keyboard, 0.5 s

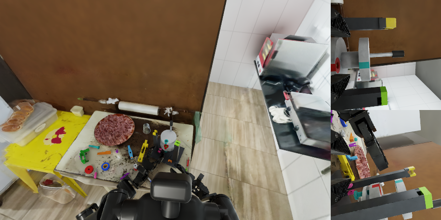R 76 1087 458, -76 -9 65, 62 22 75, 40. L -29 1021 559, 53 -23 82, 84 5 -54, 63. Camera 1207, 1 73 68, 100 -2 0

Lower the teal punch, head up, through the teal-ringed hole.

R> x1 L> a5 w1 k1 e1 j1
